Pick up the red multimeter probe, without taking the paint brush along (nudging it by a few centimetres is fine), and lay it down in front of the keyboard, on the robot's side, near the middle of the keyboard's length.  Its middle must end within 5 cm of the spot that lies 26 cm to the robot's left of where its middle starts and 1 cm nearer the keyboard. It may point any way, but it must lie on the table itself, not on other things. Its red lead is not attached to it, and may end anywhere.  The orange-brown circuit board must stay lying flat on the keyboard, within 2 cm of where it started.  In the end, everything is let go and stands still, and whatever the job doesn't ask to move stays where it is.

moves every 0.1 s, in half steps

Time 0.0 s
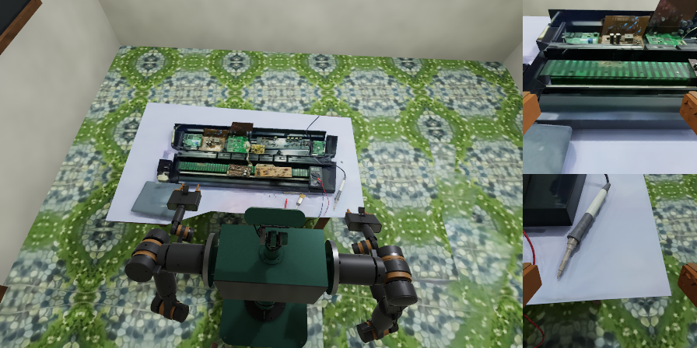C561 R622823377506563577600500492072e624808251 L411817411507534594600498493072e402812268

R488504503498500502500e498502506
R457512515497498508500e494512526
R416520527493494514500e489520549
R380528534489492519500e485526573
R350526536485490519500e480528593
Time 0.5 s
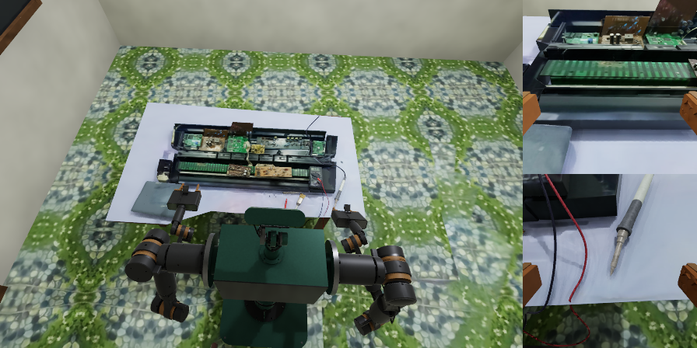C561 R601829382494569572599512496072e622811262 L411817411507534594600498493072e402812268

R334524531483488515500e477526610
R327516525485488511500e475520620
R337512514484488503500e472512624
R358506509486488495500e470504626
R382504505491492489500e470494622
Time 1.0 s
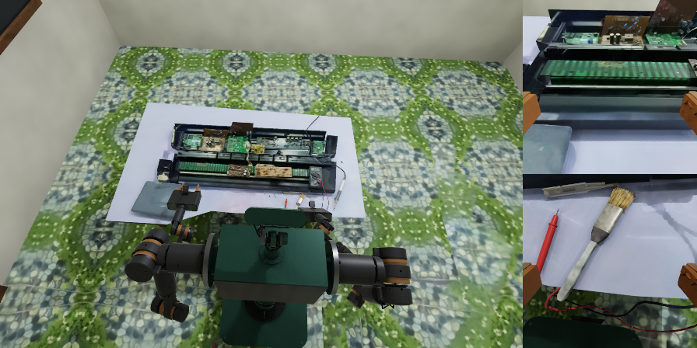C561 R559835384485580558599517503072e616815292 L411817411507534594600498493072e402812268

R408500504497496482500e471488612
R434498502499498480500e472482600
R456494507503500482500e475482584
R475492510505502484500e480484561
R486492507503502490500e486490537
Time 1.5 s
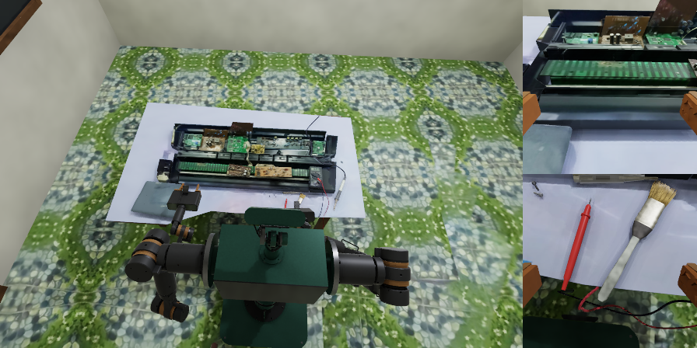C561 R546836384497582558600501503072e611812312 L411817411507534594600498493072e402812268

R494492506e493494516
R498494506
R500494504
R500494502
R500494504
R500494504
R500494504
R500496504
R500496504
R500494504
R500494504
R500494504
R500494504
R500494504
R500494504
R500494504
hold
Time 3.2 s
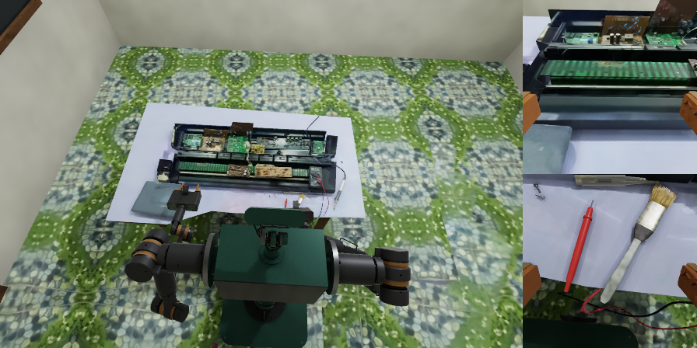C561 R546835385498581558600500502072e610811314 L411817411507534594600498493072e402812268

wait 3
R496508506500504500500e494500500
R483528521502512500500e478498503
R472548534504520500500e460496507
R467558542506524500500e448494509
R469558542508524498500e446494507
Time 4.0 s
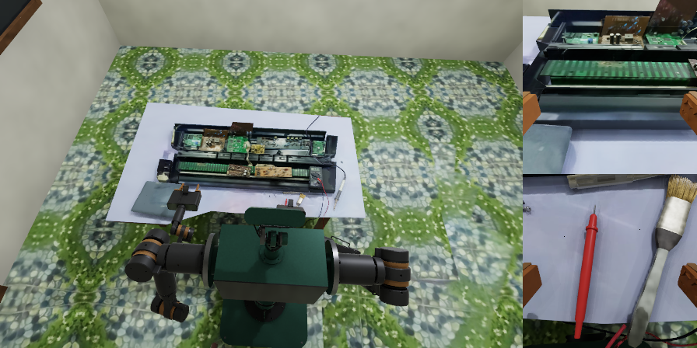C561 R541846393508579560599500486072e602811315 L411817411507534594600498493072e402812268

R474548534508518498500e452492507
R483530519504510500500e470494504
R495512508e488498501
hold
hold
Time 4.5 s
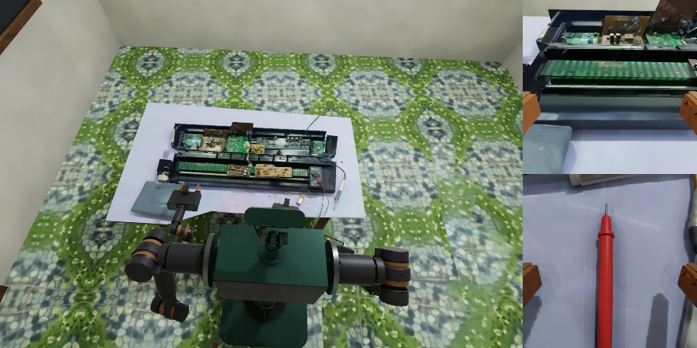C561 R538851396513578562598500480072e596810316 L411817411507534594600498493072e402812268

hold
hold
R500502498500502500460
R500504498502502500460
R498504500502500500465
R500504500500500500476
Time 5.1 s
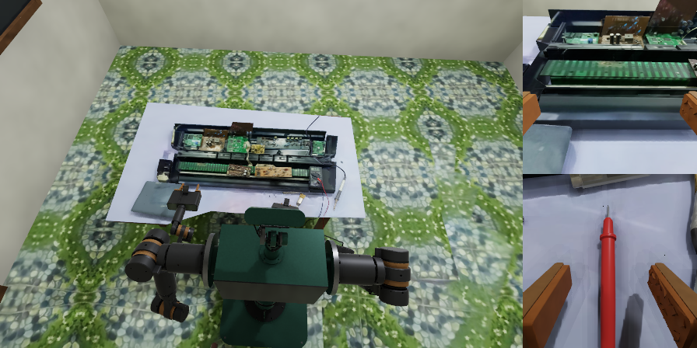C561 R537851397513577563598500479034e596810316 L411817411507534594600498493072e402812268

R500504500500500500488
R500506500
R500506498
R500504498
R500504500
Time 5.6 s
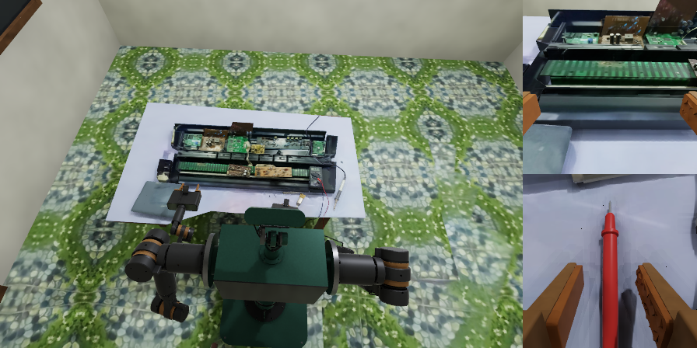C561 R537852397513577563598501479027e596810316 L411817411507534594600498493072e402812268

R500504500
R502506500
R502506500
R500504500
R500504500
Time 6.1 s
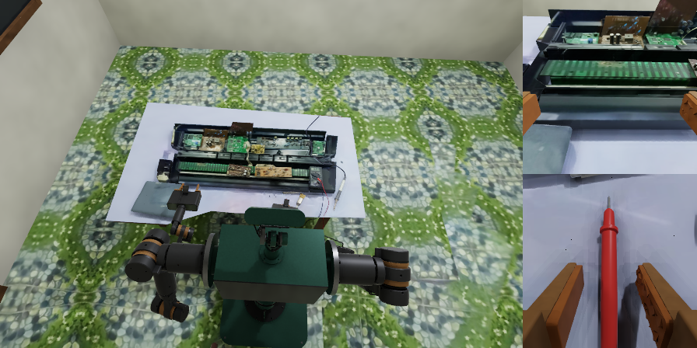C561 R537854397513577563598501479027e596810316 L411817411507534594600498493072e402812268

R500506500
R500506500
R502504500
R502504498
R500506500
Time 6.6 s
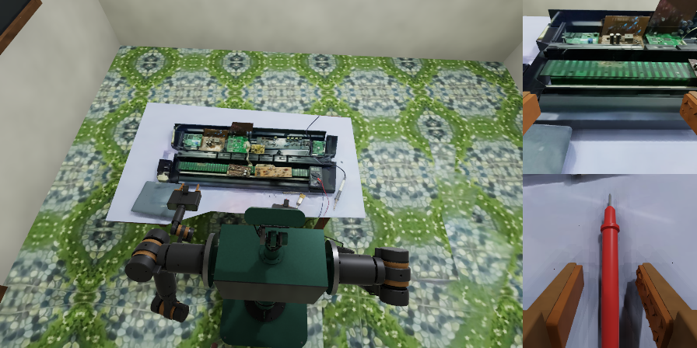C561 R537854397513576563598501479027e596810315 L411817411507534594600498493072e402812268

R500506500
R500500500
hold
hold
R502498498
R502498498
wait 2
R500500500500500500473
R500500500500500500473
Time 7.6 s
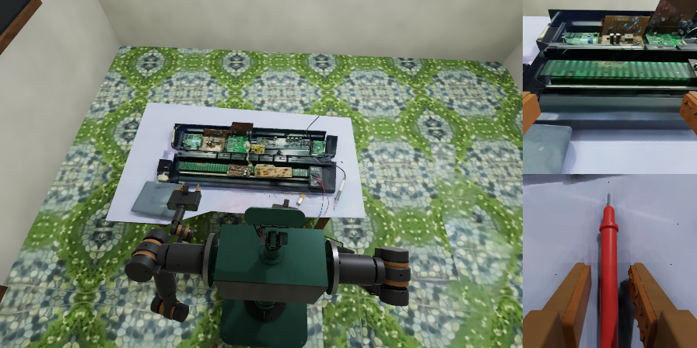C561 R537854397513576563598500479013e596810316 L411817411507534594600498493072e402812268

R500500498500500500482
R500500500500500500493
R502500500500500500494
R500500500500500500494
R496478500500498500494
R494454500500494500494
R466432502500480500494
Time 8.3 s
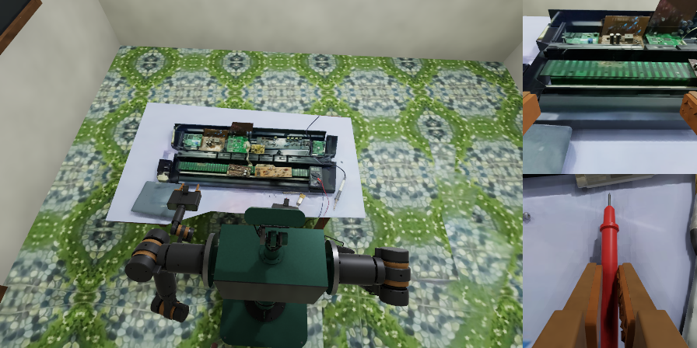C561 R536848396510577563599500484007e596810316 L411817411507534594600498493072e402812268

R438418504500468500494
R460450505502480502494
R490486503
hold
hold
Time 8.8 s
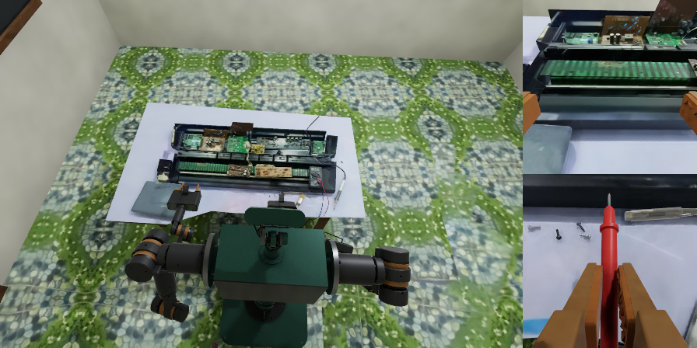C561 R529839397502576565600501496007e594808321 L411817411507534594600498493072e402812268

hold
R480504501500496500494e490496507
R428514503500482500494e473486522
R374526500498468500494e454472537
R343534496498460500494e439462546
R337534496500458500494e431452548
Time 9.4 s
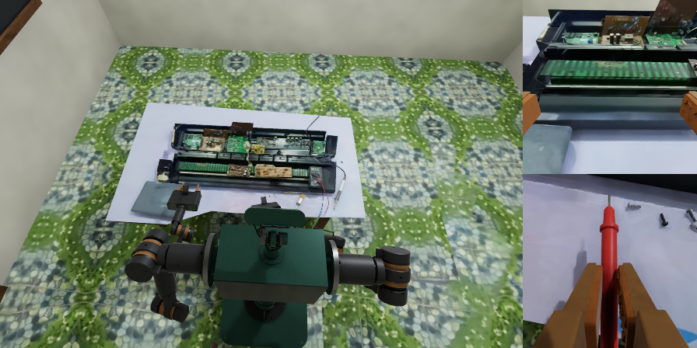C561 R501847396486578561598502520007e585802327 L411817411507534594600498493072e402812268

R354532497502462498494e431448546
R380524504504468498494e436448538
R414514509504478500494e450458527
R452506509502488500494e469474514
R486500505e488490505
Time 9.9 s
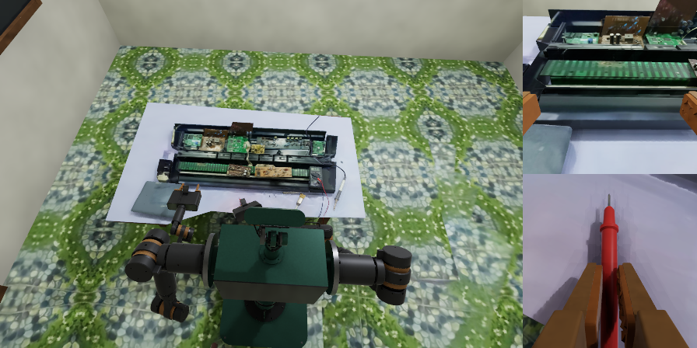C561 R478852397473577558591501541007e572792335 L411817411507534594600498493072e402812268

hold
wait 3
R498502500
R498504500
R500506500
R500504500
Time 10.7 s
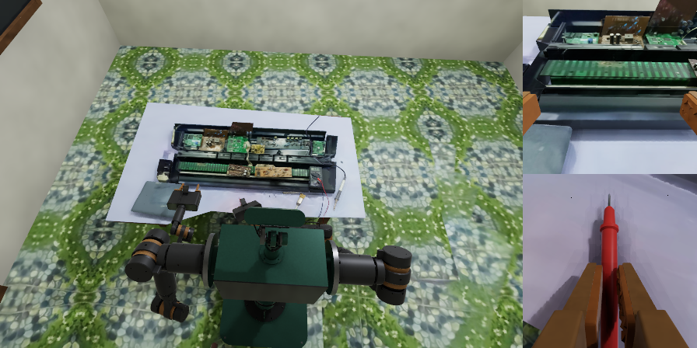C561 R478853397473577558591501541007e572792335 L411817411507534594600498493072e402812268

R500504498
R500504500502500498494
R500504500
R498504500
R500504500
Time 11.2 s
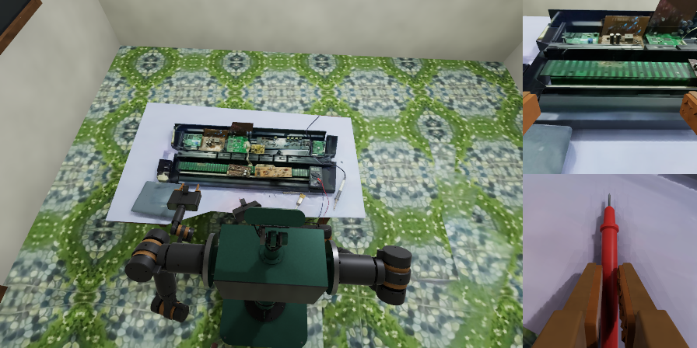C561 R477854397474577559591500541007e571792335 L411817411507534594600498493072e402812268

R500504498
R500506498
R500506500
R500500500
R500500500
